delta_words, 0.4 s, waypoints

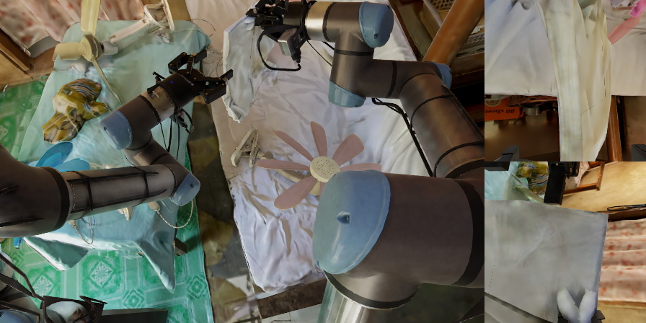R -12 621 629, -75 41 53, -32 -91 26, 19. L -100 680 548, 68 17 71, -72 0 69, 88. Camera 1030, -6 92 38, 100 6 0

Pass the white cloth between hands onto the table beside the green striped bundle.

R away 1 tipaway 0 close 19 L right 42 down 10 away 42 tipaway 0 close 40
